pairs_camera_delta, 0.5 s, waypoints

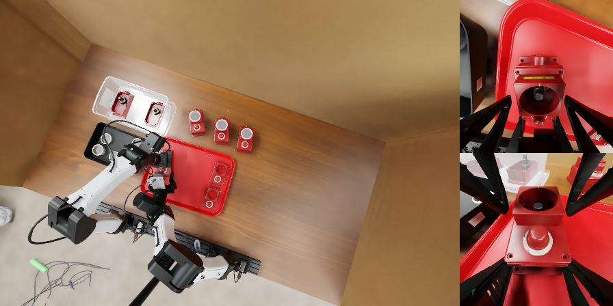R -309 100 916, -2 -76 65, 100 -3 0, 67. L -313 37 881, 0 11 99, 100 -1 0, 82. Camera 944, 0 -11 -99

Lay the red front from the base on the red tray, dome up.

R: position x=+0 y=+0 z=+0 rotation rx=-0.1 ry=+0.1 rz=+0.0 grip=-41 | L: position x=+2 y=+1 z=+0 rotation rx=+0.1 ry=-0.2 rz=-0.8 grip=+1
